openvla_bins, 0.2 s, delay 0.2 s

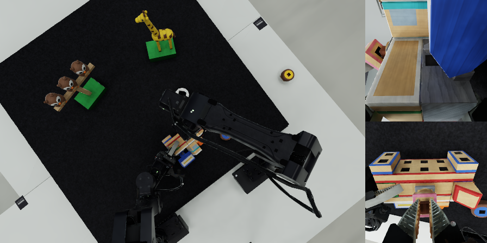R 17 33 690, -11 32 94, 76 -58 29, 12. L -35 94 764, 52 -81 29, -21 21 96, 62. Camera 833, 0 -6 -100

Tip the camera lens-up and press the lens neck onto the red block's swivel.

128 128 128 129 128 128 0 128 128 128 128 128 128 116
